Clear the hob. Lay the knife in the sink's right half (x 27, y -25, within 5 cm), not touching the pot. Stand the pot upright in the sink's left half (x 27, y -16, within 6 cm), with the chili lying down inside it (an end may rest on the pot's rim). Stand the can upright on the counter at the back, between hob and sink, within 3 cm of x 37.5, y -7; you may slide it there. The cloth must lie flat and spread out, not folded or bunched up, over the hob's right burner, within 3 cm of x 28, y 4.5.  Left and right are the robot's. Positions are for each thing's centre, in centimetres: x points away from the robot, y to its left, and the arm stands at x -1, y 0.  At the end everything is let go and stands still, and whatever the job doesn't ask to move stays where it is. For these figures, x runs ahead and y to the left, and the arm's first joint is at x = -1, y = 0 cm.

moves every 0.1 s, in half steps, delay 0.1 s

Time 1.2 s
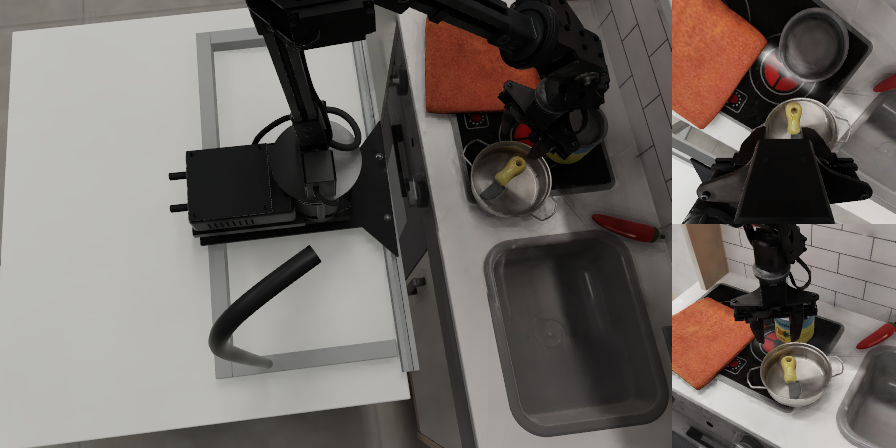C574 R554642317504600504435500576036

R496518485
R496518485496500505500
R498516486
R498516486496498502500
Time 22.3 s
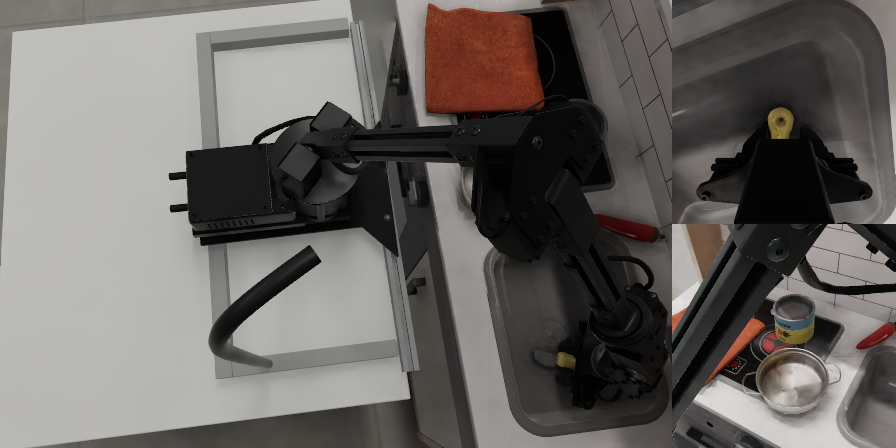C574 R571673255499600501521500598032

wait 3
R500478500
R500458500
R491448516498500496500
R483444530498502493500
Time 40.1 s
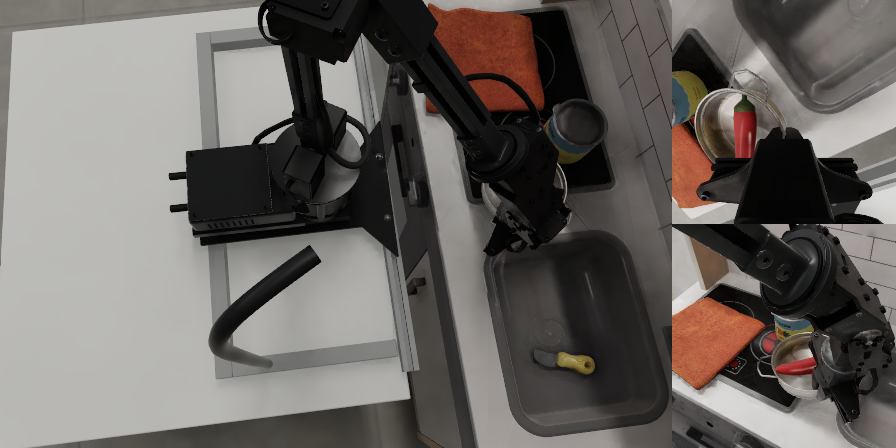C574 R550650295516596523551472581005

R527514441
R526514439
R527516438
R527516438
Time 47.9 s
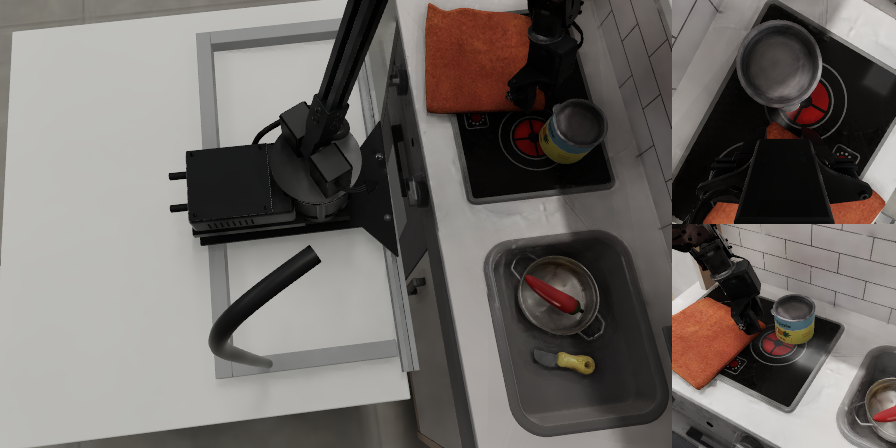C574 R564655337520595474580500559034

hold
hold
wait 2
R513512482
R525522464
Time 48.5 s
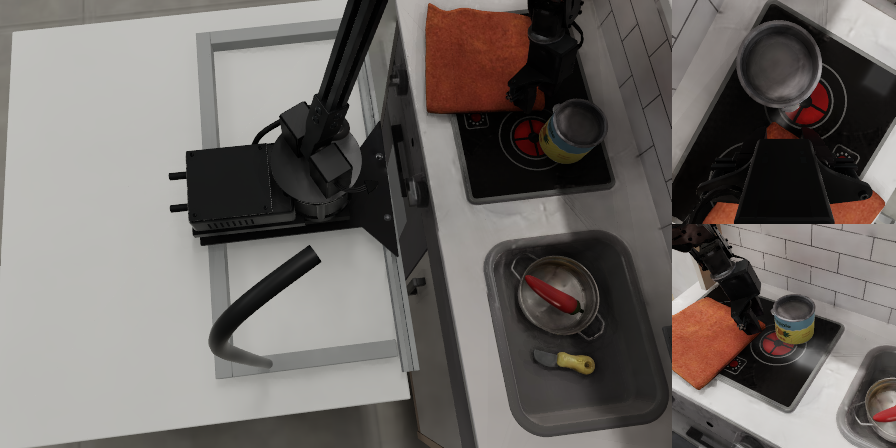C574 R564655337520594474580500560034

R528518456
R528508456
R526506459
R527504461
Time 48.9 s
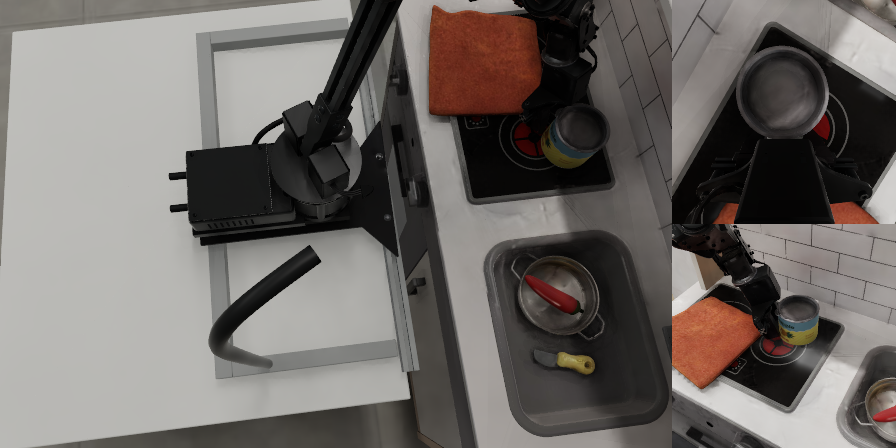C574 R569658330519594473579501561034

R530500460
R529500462
R529500462
R527500461
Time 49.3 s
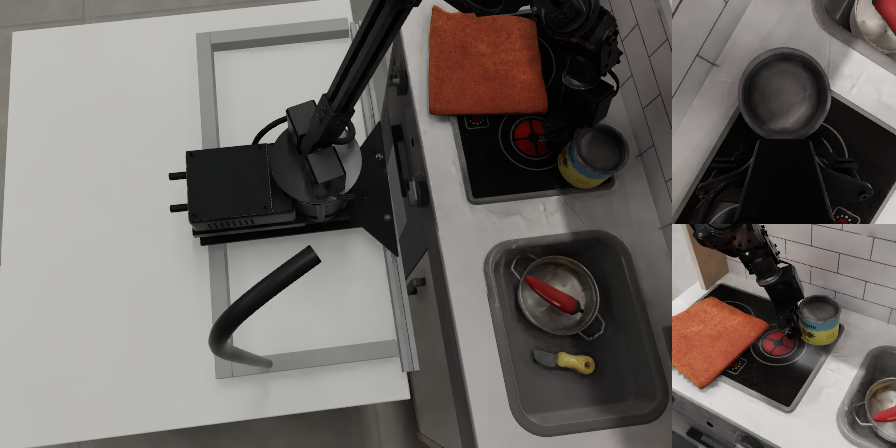C574 R574658323519594473579502561034

R527502461
R527500461
R525500464
R521502468
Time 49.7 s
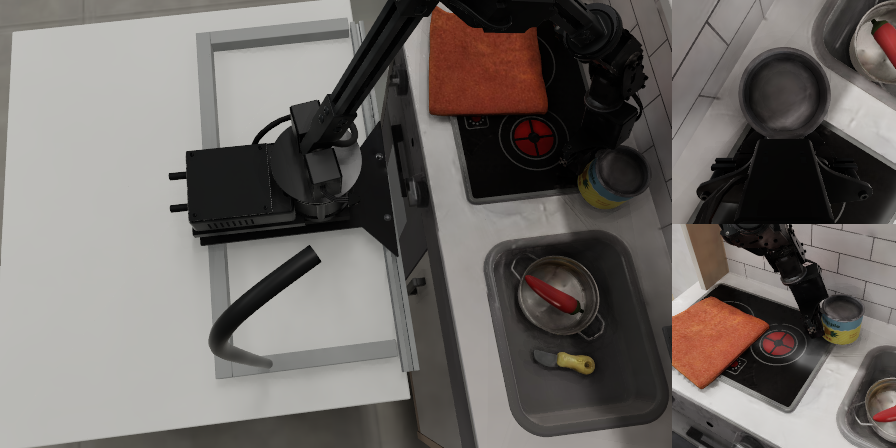C574 R579657316520594472578502562034

R517502475
R511500486
R508500489
R510500487
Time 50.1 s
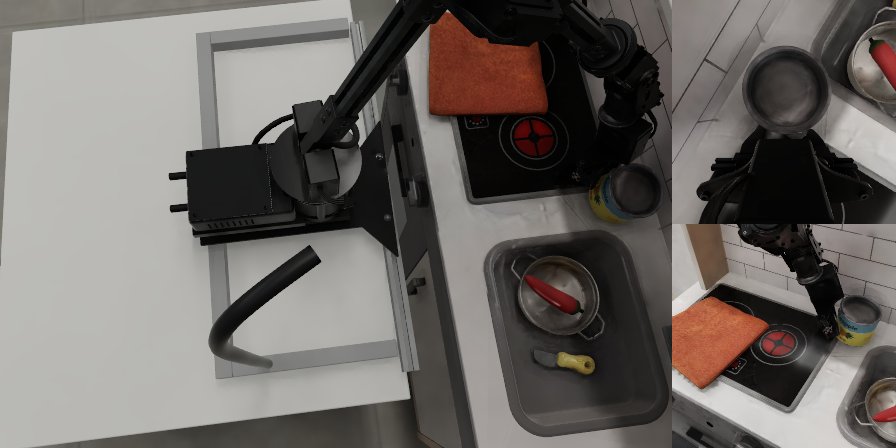C574 R582657312520594472578502562034

R510502487
R511502486
R509502484
R508500489
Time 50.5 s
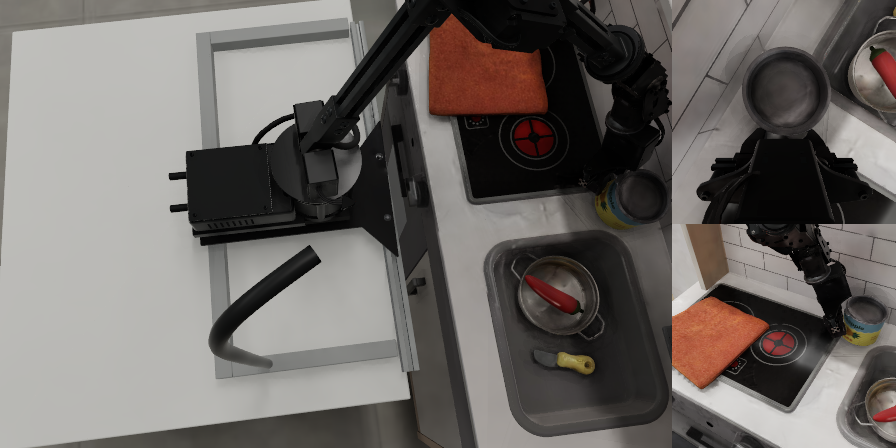C574 R584657310520594472578502562034

R506500492
R502502497
hold
hold
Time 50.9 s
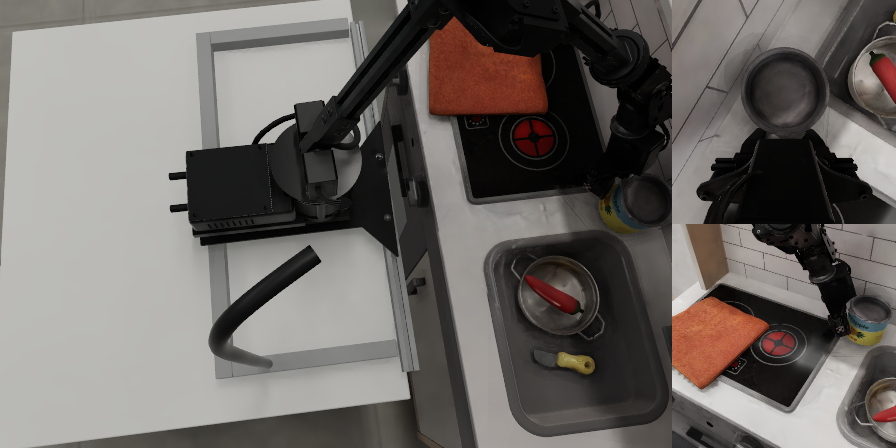C574 R585657309520594472579502562034

hold
hold
hold
hold
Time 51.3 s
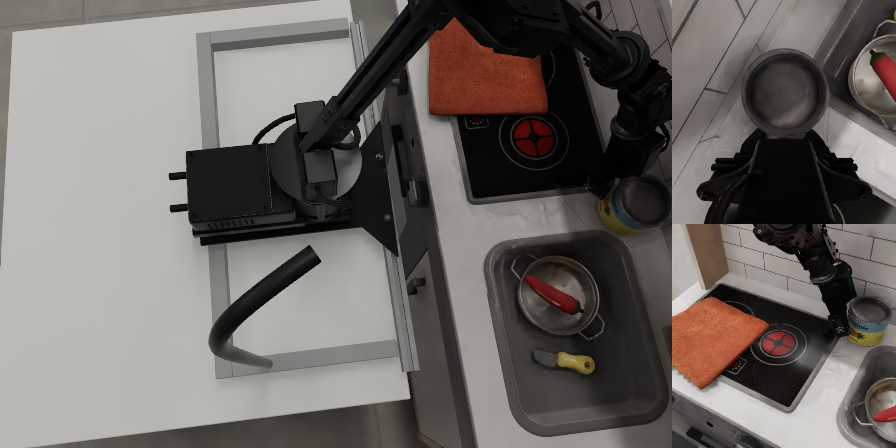C574 R585658309520594472579501561034

hold
hold
R492492511
R483486522
R468482536505500504500
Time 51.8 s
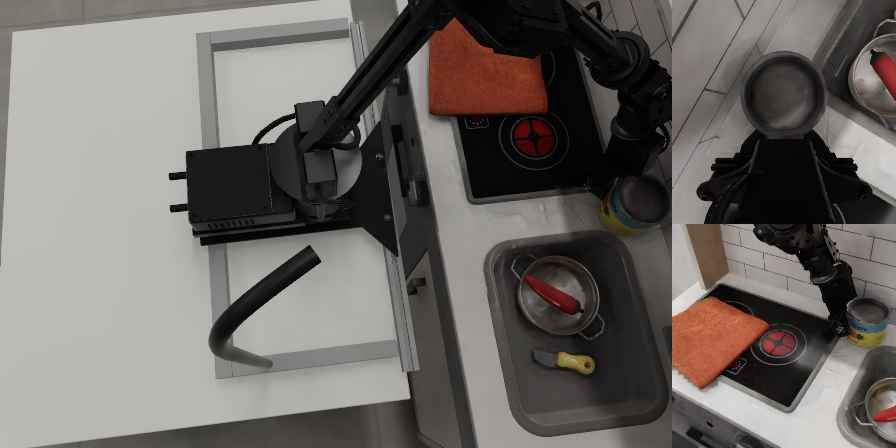C574 R585657309520594473579501561034

R458480549508500506500
R452482554508498509500
R450486553510498510500
R449488551510498510506
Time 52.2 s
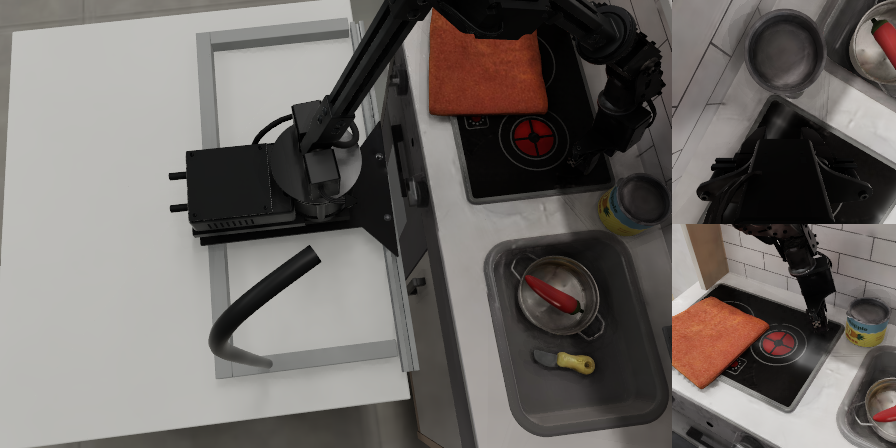C574 R579654317517596479580499560034

R449490551510498510506
R449490551510496510506
R447488550510496510500
R447488550510496510505
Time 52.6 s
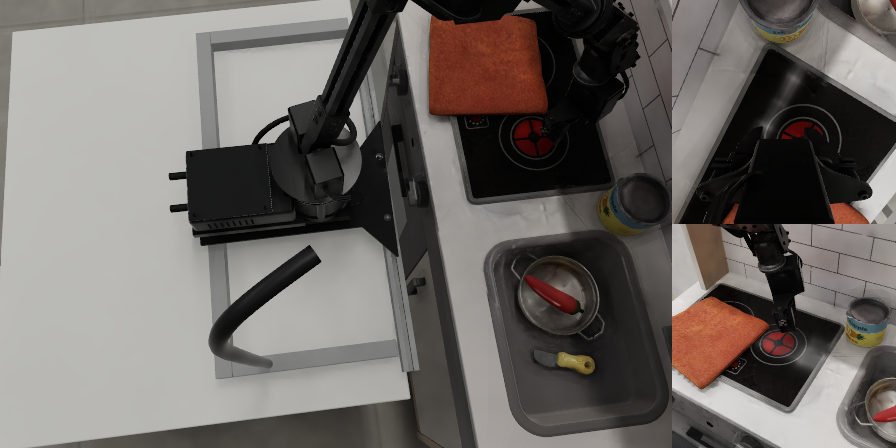C574 R570653327511599487581499559041

R449490547510496510500
R465494529505498506500
R469496524505498506500
R467496527507498508500
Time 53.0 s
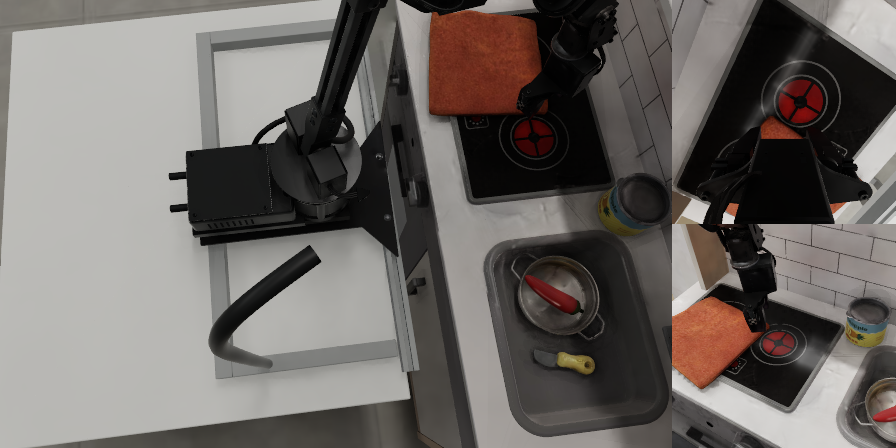C574 R564651335506600494580498560045

R465496526505498506500
R472496521
R476504515501498506500
R478508513
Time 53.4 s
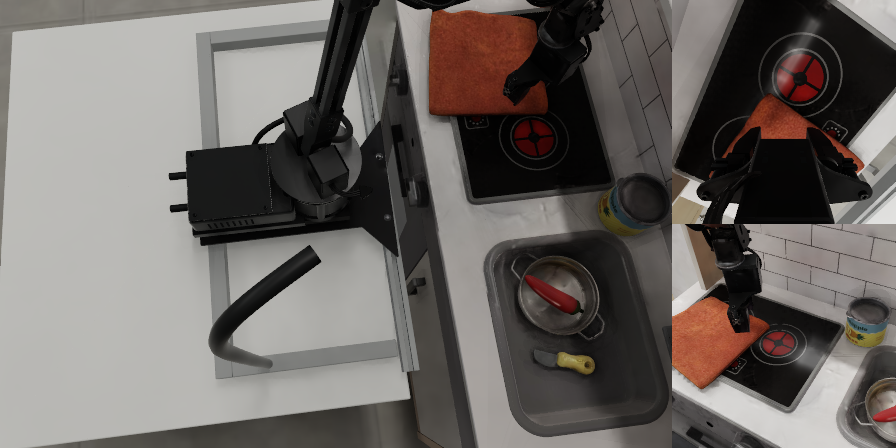C574 R560651339504600498580498561045

R478510509502498504500
R480512510
R481512508
R482512511501498506500
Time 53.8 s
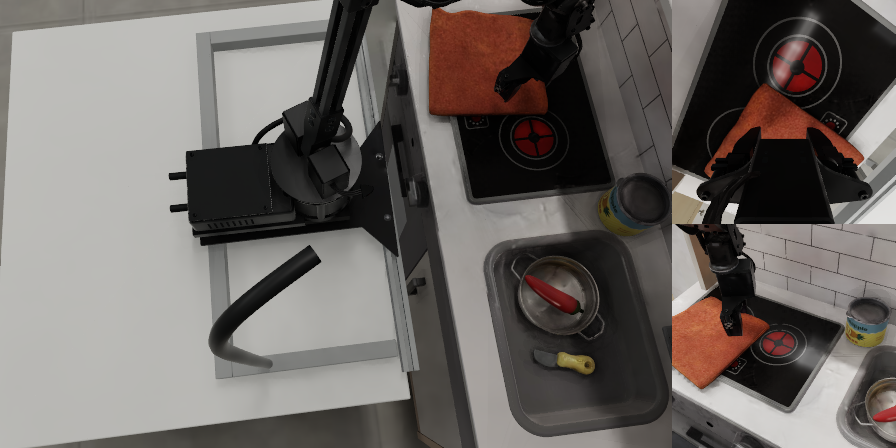C574 R558652341502600500580499560045

R484508508
R489506502
R490504500
R490504500
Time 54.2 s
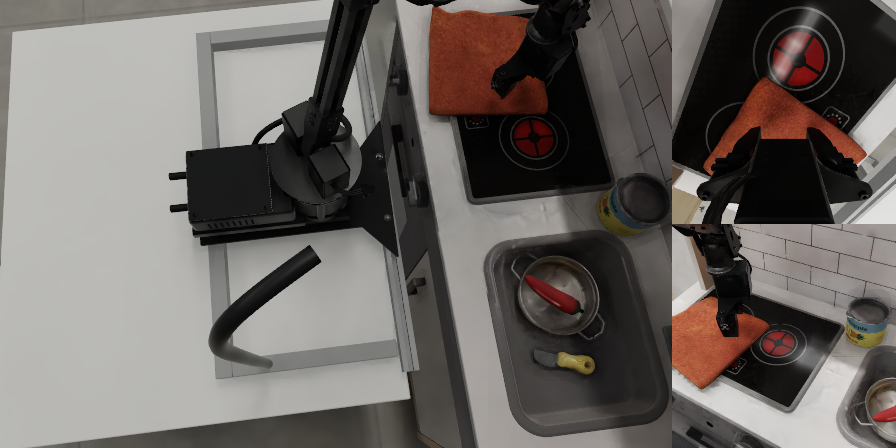C574 R557652342501600501580499560045

R490504500
R490504500
R492502501
R494502501
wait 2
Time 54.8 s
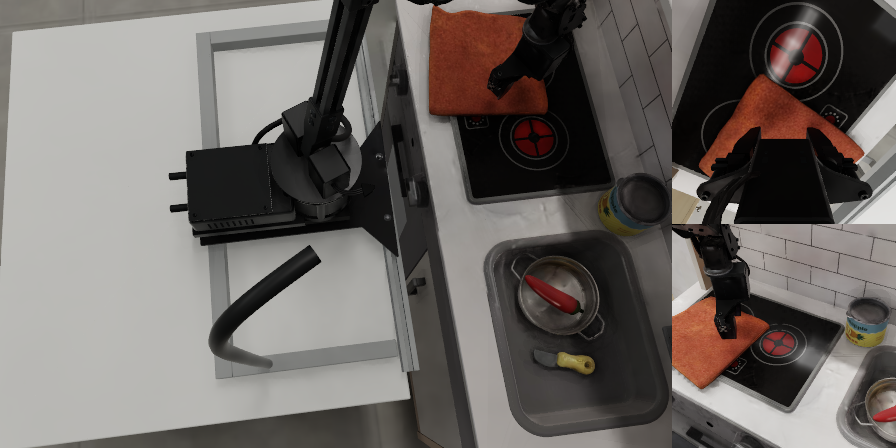C574 R556653342500600500579500561045

hold
R499514502
R498530503
R496534502
R497530500
R511516478
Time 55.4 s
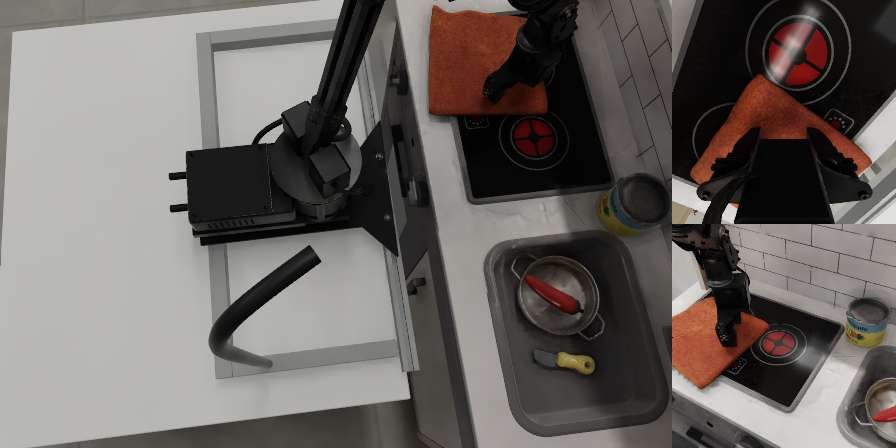C574 R556657343501600500579499561045

R524508458
R528508446
R535506434497506500500
R538506433497508500500
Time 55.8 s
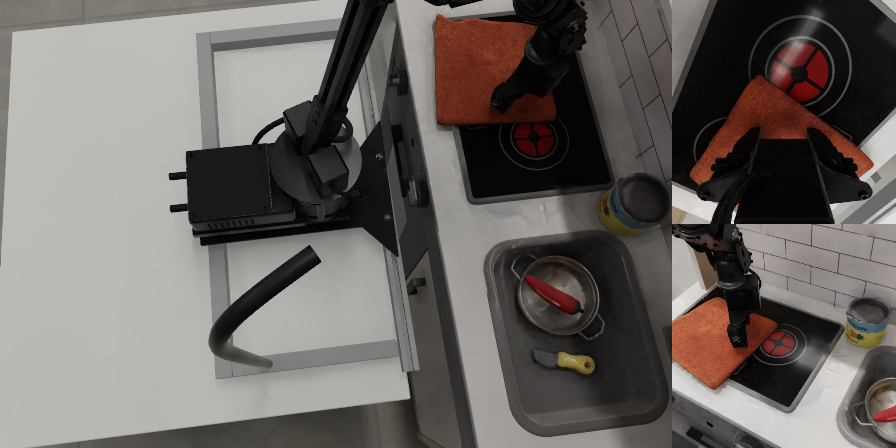C574 R559658338501600502577498564045

R537508435499506502500
R531508439
R527508445499506502500
R523508452
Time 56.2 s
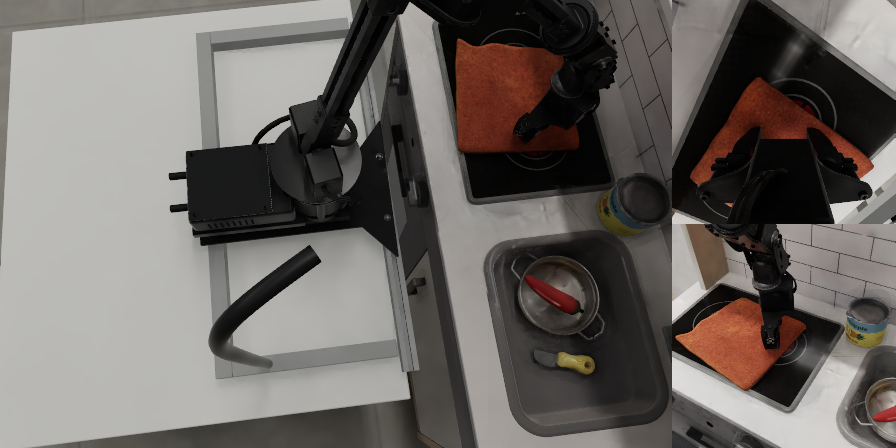C574 R565658328502600501578498563045

R514508468
R511508473
R511506473
R512506471
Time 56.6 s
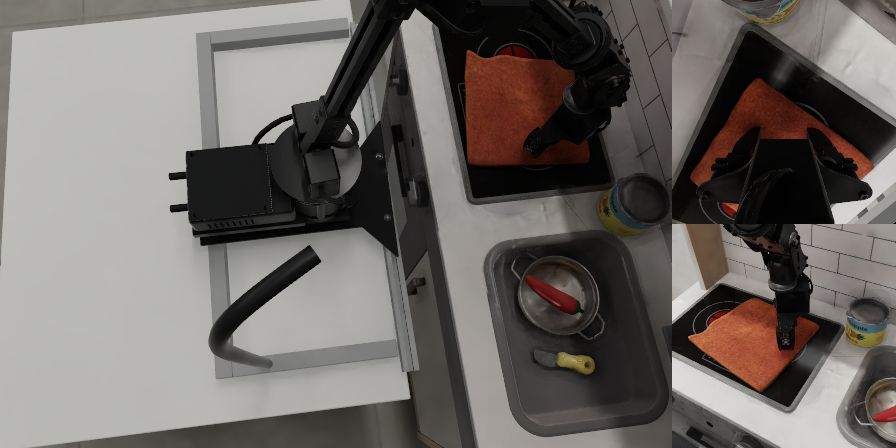C574 R567658324502600501578497562045

R512506471
R509508474
R509508474
R509508474
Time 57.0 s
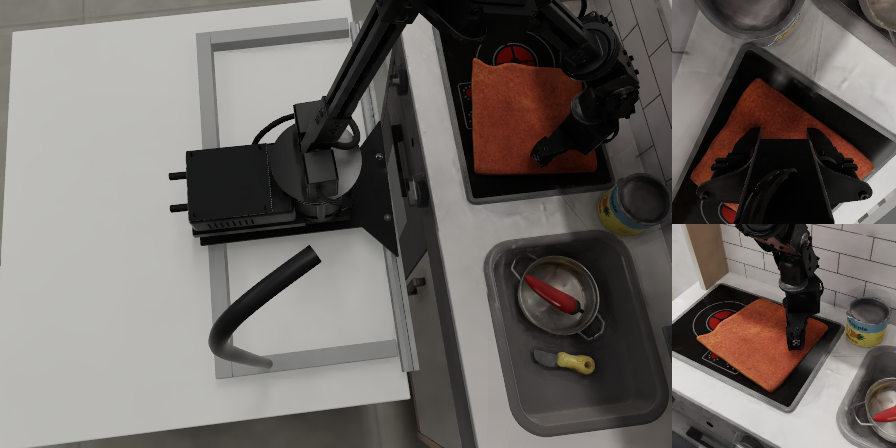C574 R569658321503600501578497562045

R507508478
R503508482
R502506487
R501506488
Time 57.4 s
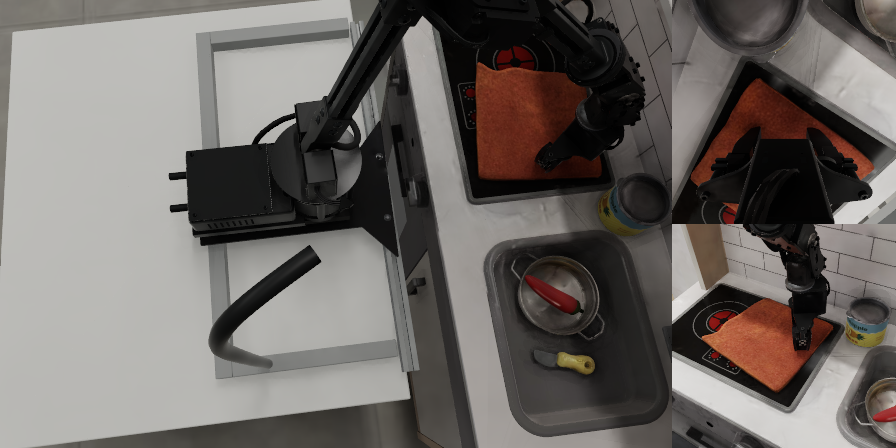C574 R570658319503600501578497562045

R502506487
R502506487
R502506491
R500506493
R499504494
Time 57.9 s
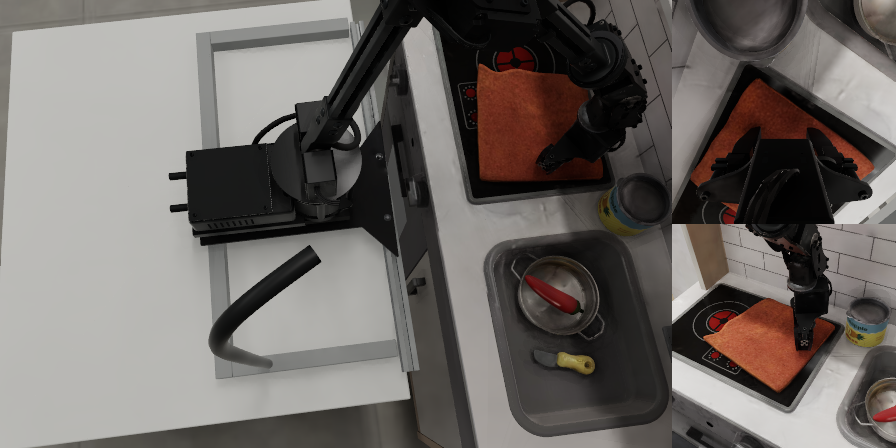C574 R571658319503600501579497562045

R499504494
R499504494
R499504494
R499504494
R498480496
R498456496
R492442494498500499505
R487436498499498494505
